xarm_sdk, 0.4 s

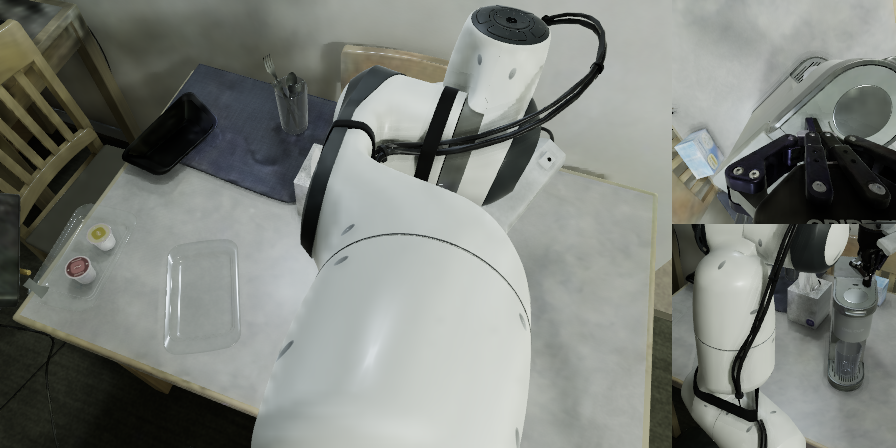R 566 -42 319, 2 -1 -100, -90 43 -2, 0. Camera 157 -8 946, 49 15 -86, 29 -96 0
arm.set_servo_cartesian([565.5, -41.7, 319.3, -179.0, 0.1, -115.7])
arm.set_gripper_position(1)

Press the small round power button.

arm.set_servo_cartesian([562.8, -33.5, 334.3, -179.2, 0.1, -115.7])
arm.set_gripper_position(0)
